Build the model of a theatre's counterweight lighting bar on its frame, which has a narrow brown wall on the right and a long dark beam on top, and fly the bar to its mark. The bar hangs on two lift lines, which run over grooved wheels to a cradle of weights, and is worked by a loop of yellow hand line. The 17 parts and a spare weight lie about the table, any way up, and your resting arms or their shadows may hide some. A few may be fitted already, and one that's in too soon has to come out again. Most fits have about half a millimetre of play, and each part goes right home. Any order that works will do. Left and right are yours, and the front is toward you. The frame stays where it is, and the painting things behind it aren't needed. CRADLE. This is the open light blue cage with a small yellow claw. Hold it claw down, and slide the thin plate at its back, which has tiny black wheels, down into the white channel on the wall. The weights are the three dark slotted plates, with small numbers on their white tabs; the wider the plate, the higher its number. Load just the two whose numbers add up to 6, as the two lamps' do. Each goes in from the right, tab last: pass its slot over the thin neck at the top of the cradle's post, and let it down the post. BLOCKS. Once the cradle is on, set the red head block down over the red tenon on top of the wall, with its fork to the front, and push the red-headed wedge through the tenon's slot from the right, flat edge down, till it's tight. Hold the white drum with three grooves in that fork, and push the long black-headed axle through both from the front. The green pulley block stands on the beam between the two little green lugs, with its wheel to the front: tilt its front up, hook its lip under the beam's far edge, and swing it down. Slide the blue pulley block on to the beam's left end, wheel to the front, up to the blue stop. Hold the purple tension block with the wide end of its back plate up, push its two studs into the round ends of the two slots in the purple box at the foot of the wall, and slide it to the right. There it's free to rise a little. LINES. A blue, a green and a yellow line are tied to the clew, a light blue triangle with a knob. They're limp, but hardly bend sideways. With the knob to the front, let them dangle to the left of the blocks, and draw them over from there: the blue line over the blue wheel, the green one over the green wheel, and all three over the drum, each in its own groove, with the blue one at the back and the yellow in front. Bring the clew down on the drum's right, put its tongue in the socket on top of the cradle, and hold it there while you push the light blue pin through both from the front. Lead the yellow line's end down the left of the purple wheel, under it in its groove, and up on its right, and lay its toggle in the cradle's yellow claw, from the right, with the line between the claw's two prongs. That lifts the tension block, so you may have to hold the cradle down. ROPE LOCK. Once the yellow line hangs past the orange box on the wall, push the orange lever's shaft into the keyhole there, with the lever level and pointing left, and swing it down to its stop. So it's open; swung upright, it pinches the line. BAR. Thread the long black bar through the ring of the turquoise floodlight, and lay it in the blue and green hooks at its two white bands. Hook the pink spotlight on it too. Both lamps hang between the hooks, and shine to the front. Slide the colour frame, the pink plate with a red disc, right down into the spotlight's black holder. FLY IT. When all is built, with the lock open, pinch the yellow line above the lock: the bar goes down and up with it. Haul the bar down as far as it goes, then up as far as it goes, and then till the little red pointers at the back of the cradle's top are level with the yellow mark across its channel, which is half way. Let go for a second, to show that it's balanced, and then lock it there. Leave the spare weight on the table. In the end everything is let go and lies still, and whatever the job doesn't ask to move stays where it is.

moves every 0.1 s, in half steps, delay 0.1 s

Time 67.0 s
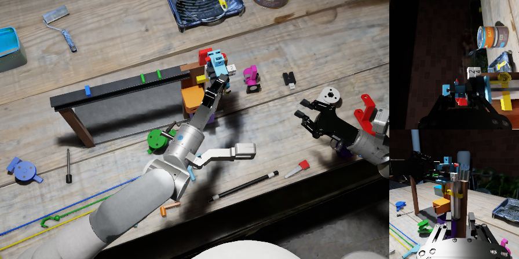C567 R566693347415484550550500586026e645657255 L520677357548500588499600500016e425700257

L501512498
L501512498
L500512500
L500512500
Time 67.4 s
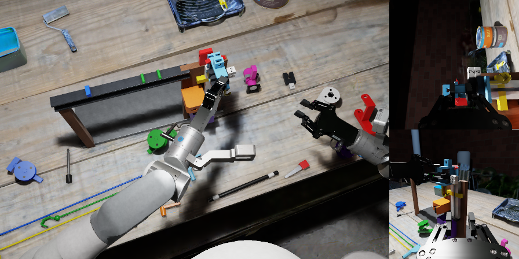C567 R566693347415484550550500586026e645657255 L520679357548500588499600500016e426701256

L500512500
L500508500
L500504500
hold
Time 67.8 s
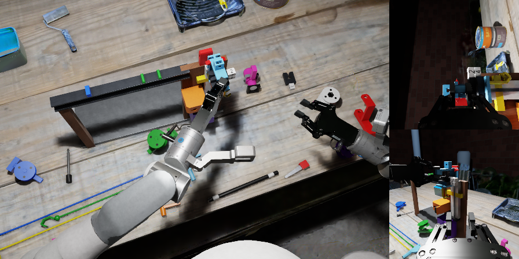C567 R566693347415484550550500586026e645657255 L520680357548500588499600500016e426702256

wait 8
L500510500
L500520500
L499524502
L499524502
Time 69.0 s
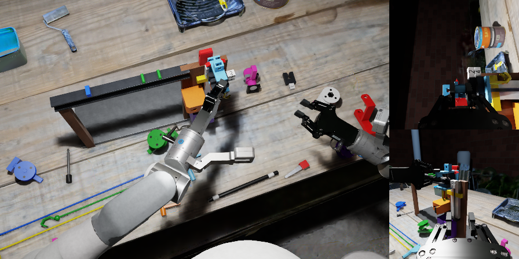C567 R566693347415484550550500586026e645657255 L520683357548500588499600500016e426703255

L500522500
L500524500
L500522500
L500522500
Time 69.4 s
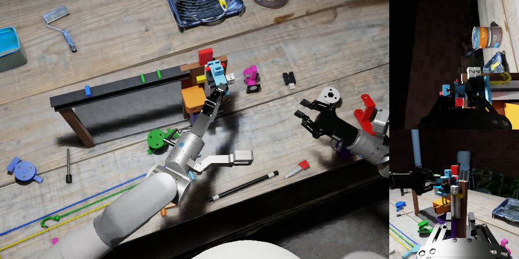C567 R566693347415484550550500586026e645657255 L520688357548500588499600500016e426705254

L499524502
L499526502
L500538500
L500548500
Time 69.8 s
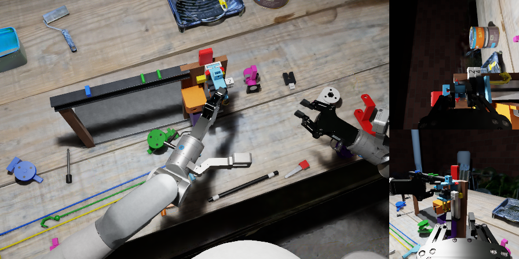C567 R566693347415484550550500586026e645657255 L520693357548500588499600501016e426707252

L500558500
L500556500
L500534500
L499530502
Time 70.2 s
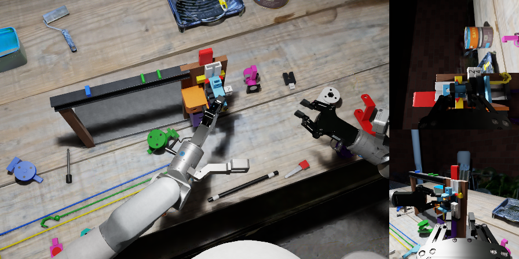C567 R566693347415484550550500586026e645657255 L520704357548501588499600500016e427710250

L499528502
L500534500
L500518500
L499516502
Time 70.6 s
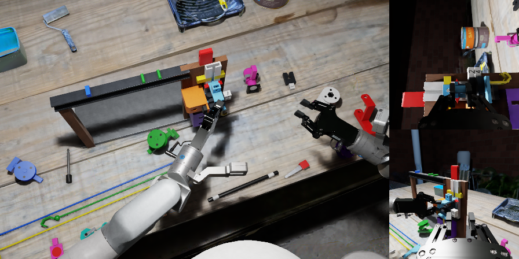C567 R566693347415484550550500586026e645657255 L520709357548500588499600500016e427712248

L501516502
L502516501
L500512500
L500510500
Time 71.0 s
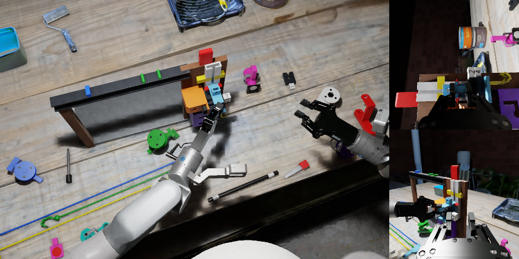C567 R566693347415484550550500586026e645657255 L520712357548500588499600500016e428713248

L501512502
L501512502
L500506500
hold
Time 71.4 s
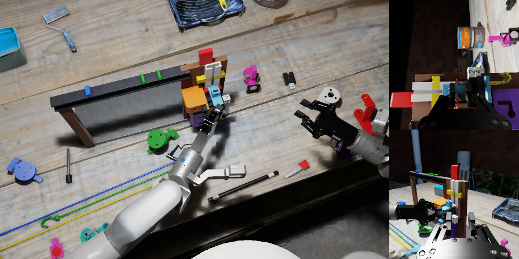C567 R566693347415484550550500586026e645657255 L520714357548500588499600500016e428713247

hold
hold
L502498501500500500514
L502498501500500500512
L500500500500500500510
